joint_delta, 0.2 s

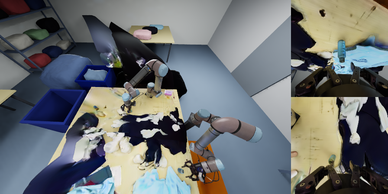R joints 74 -89 114 -115 -90 41, 482 -384 165, 1 0 -100, 83 56 0, 60. L joints 96 -56 119 -202 -127 28, 639 433 118, 67 -53 -52, 63 78 1, 66. Camera 751 66 1152, -46 -34 -82, -59 80 0

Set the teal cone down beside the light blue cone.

R475497522481500475501 L500500500500500500501
